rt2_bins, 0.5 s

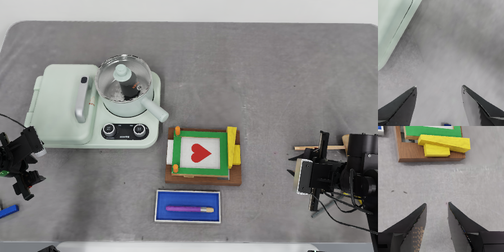R 238 -252 167, 42 40 -81, 91 -16 39, 22. L 231 368 126, 18 -19 -97, -84 -53 -5, 45. Camera 8 12 849, 44 -2 -90, 1 -100 3

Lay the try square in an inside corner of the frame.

0 128 126 129 127 127 127 188 106 162 117 144 138 122 121
